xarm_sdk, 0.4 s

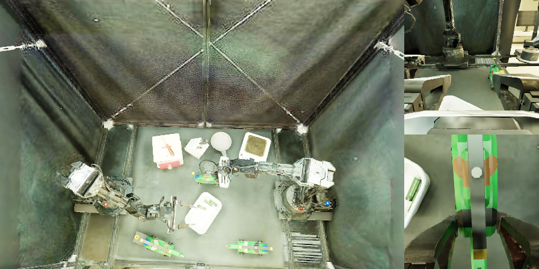R 96 -69 99, 0 37 -93, 100 -4 -2, 44. L -108 36 196, -2 -99 -10, -100 2 -1, 62. Camera -216 -3 1244, 43 1 -90, 3 -100 0
right.set_servo_cartesian([95.8, -69.3, 98.6, -178.9, -21.7, 87.4])
right.set_gripper_position(592)
left.set_servo_cartesian([-107.7, 35.8, 196.3, -174.6, -84.3, -96.6])
left.set_gripper_position(844)

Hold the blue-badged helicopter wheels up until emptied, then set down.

right.set_servo_cartesian([35.2, -82.8, 200.4, -179.7, -22.4, 88.2])
right.set_gripper_position(0)
left.set_gripper_position(849)
